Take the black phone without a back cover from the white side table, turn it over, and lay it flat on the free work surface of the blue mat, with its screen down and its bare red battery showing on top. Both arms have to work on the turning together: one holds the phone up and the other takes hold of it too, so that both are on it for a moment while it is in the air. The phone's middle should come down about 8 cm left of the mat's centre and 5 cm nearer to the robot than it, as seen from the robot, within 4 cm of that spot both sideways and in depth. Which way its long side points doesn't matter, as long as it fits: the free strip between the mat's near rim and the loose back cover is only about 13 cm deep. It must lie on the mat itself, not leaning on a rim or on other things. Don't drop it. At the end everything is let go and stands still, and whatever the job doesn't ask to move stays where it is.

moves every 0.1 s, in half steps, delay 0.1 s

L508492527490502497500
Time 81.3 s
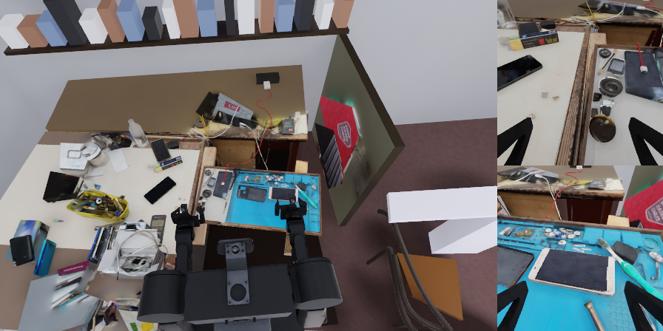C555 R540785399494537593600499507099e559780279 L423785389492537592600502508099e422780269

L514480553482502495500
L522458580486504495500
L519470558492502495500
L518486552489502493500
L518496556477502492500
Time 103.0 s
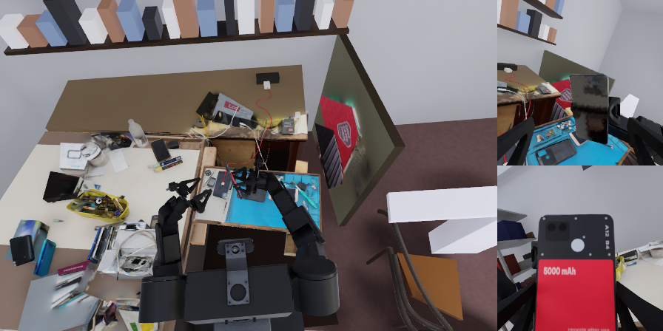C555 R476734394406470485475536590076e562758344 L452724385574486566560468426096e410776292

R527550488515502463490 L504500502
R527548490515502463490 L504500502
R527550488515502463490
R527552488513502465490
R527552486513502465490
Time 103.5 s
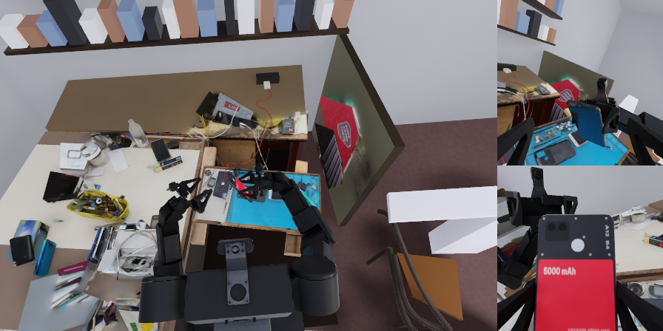C555 R482747393401505487489530595076e572755342 L452723385574485566559467426096e411776292

R529552486513502463490
R529550486513502463490
R527550486515502463490
R525550486513500465490
R527550486513500465490
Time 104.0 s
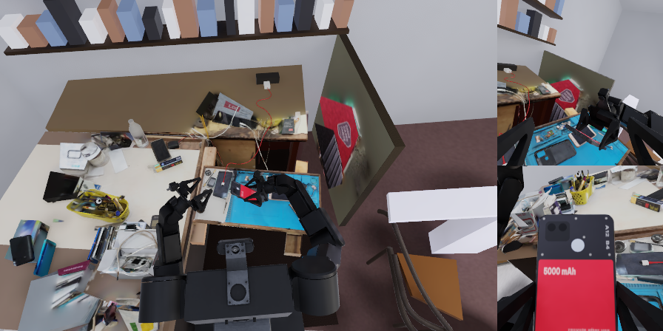C555 R488761392408538493501521598076e579754339 L452724385574485566559468426096e411776292

R529552488513502463490
R527550484513502465490
R527552484513500465490
R527550484513500465490
R529550488513502463490
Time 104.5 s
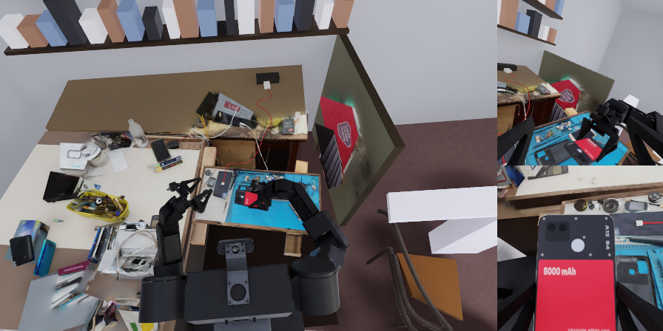C555 R494775391425566502509508599076e582754337 L452724385574485566559468426096e411776292

R527550484513502465490
R525558484513500467490
R523564484511500469490
R515544487506500480490
R503536488501498492490
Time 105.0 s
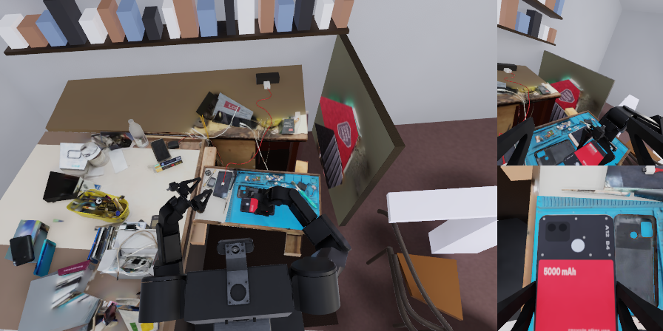C555 R501789390447584512512494599076e583755334 L452724385574485566559468426096e411776292

R500536496
R503542492
R501542490
R497534492
R494526496
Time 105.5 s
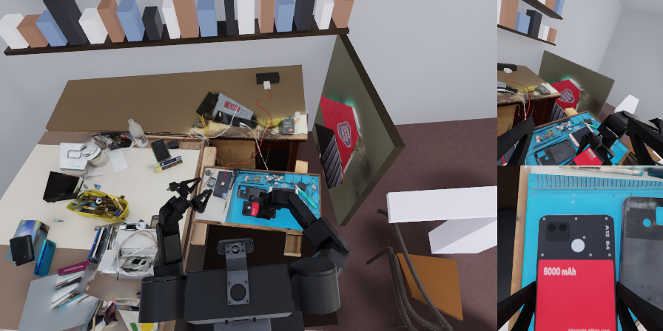C555 R502797390449585513512492599076e583757332 L452724385574485566559468426096e411776292

R494522496
R494522496
R495518494
R494518496
R496518498
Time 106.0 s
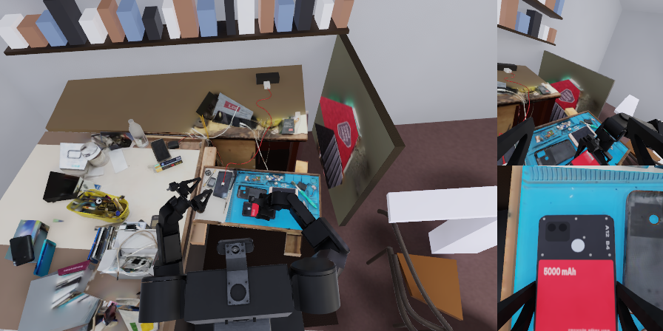C555 R502800390449585513512493599076e582757332 L452724385574485566559468426096e411776292

R496520498
R496512498
R494508496
R492504495
R492504495
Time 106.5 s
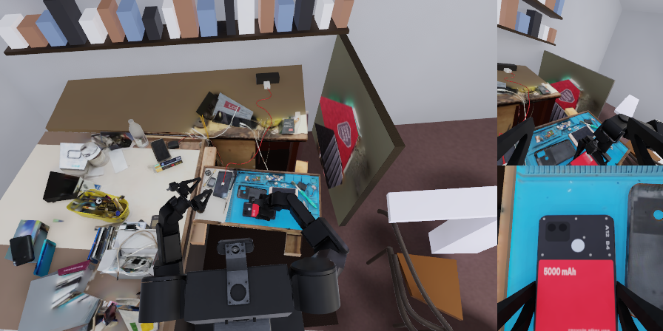C555 R503802391449585512513493599076e581757332 L452724385574485566559468426096e411776292

R492504495
R494504496
R496504498
hold
hold
hold
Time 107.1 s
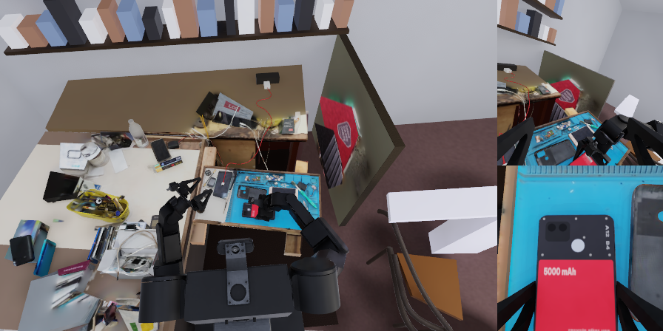C555 R502803390450586512512493599076e581758333 L452724385574485566559468426096e411776292

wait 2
R500504498
R500508498
R500510498
R500510496
R500506496
R500504496
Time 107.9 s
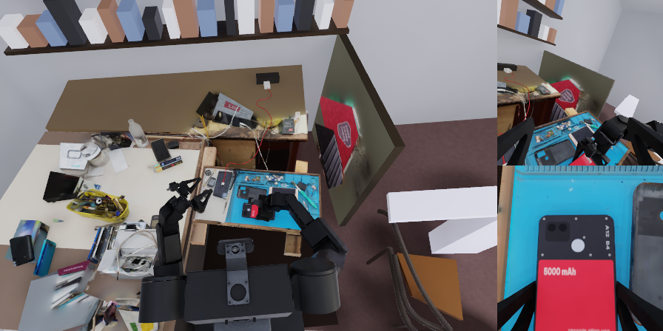C555 R502804390450586512512493599076e581758333 L452724385574485566559468426096e411776292

R500504498
R500504498
R500504498
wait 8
R500502498500500498514
R500502500500500498513
R500500498500500500510
R498498496
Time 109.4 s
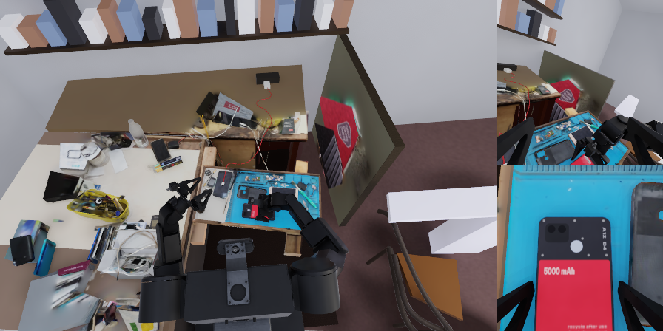C555 R502804391450585513512493599086e581758333 L452724385574485566559468426096e411776292

R500488500
R500478504
R508448505
R513420507
R529408508508500501507
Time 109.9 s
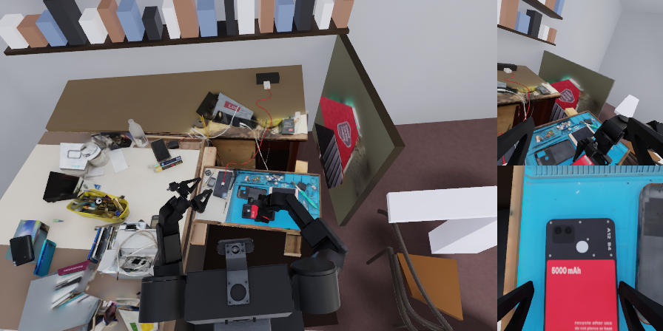C555 R501801388450586508511497599086e581757333 L452724385574485566559468426096e411776292

R551408516510502499507
R549424516510502499507
R537436515508502499500
R521456512506500500500
R517470515508500499500
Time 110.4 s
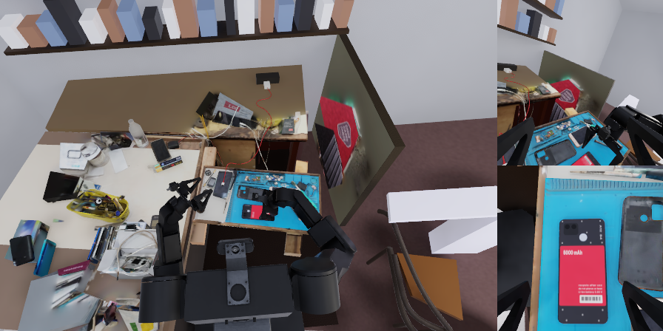C555 R507788387450586509511496599094e587753332 L452724385574485566560468426096e411776292

R517478515506502498500
R515478515506502498500
R515478515506502498500
R515478515506502500500
R511484513
R505492506
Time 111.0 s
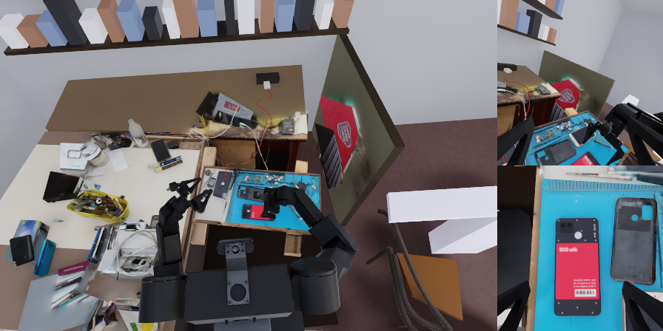C555 R509786388450586511511494599094e589752333 L452724385574485566560468426096e411776292

R502496500
hold
hold
hold
hold
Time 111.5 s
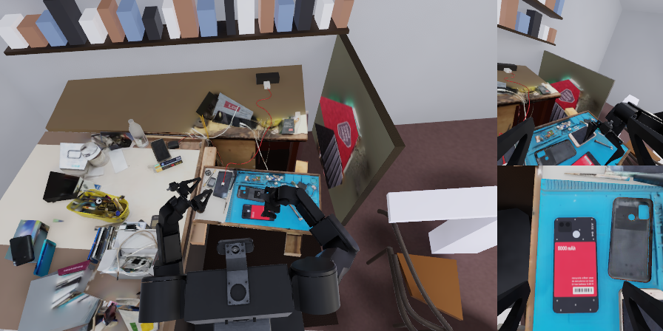C555 R509785388450586512511493599094e589752333 L452724385574485566560468426096e411776292

hold
hold
hold
hold
hold
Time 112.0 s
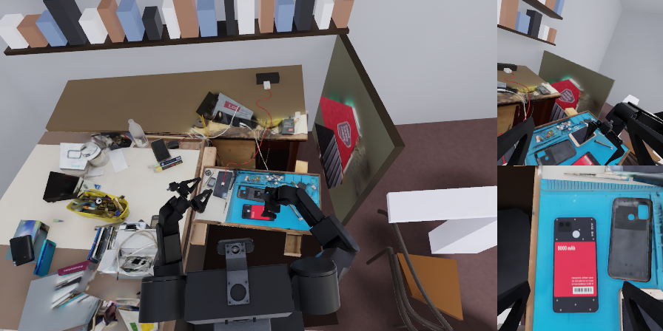C555 R509785389450586512511493599094e589752333 L452724385574485566560468426096e411776292

hold
hold
hold
hold
hold
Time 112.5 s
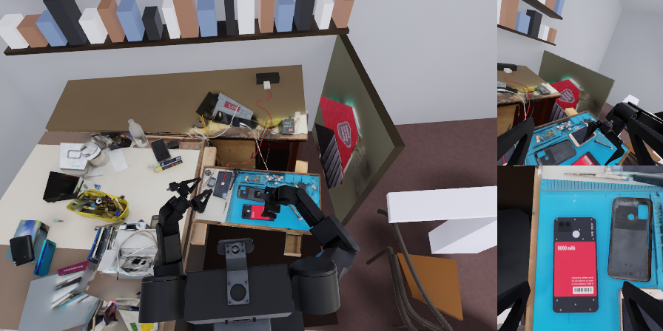C555 R509785389450586512511493599094e589752333 L452724385574485566560468426096e411776292

done
